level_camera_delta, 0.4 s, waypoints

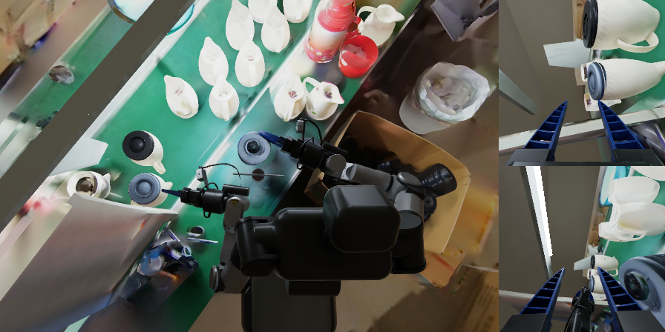R 57 1173 315, -90 -3 43, 3 99 13, 65. L -297 1232 101, -96 19 18, 19 98 -4, 59. Camera 1509, 1 99 16, 100 -1 0

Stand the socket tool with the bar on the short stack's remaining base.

R479507440519483493501 L500500500500500500501
